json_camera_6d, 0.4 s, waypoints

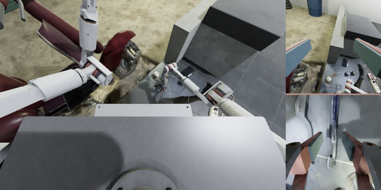R 160 -49 1001, -4 45 89, -90 -41 16, 39. L 59 -494 392, 57 -48 67, 81 44 -37, 78. Base. Camera 947, 0 -37 -93
{"right": {"position": [0.160, -0.049, 1.001], "rotation": [-0.437, 0.797, -0.418, -0.899, -0.406, 0.165], "gripper": 0.039}, "left": {"position": [0.059, -0.494, 0.392], "rotation": [0.115, -0.754, -0.646, 0.815, 0.444, -0.373], "gripper": 0.078}, "base": [0.000, 0.000, 0.000]}

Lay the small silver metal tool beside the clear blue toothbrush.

{"right": {"position": [0.160, -0.055, 0.986], "rotation": [-0.439, 0.795, -0.418, -0.897, -0.408, 0.167], "gripper": 0.078}, "left": {"position": [0.059, -0.494, 0.392], "rotation": [0.116, -0.754, -0.646, 0.815, 0.444, -0.372], "gripper": 0.078}, "base": [0.000, 0.000, 0.000]}
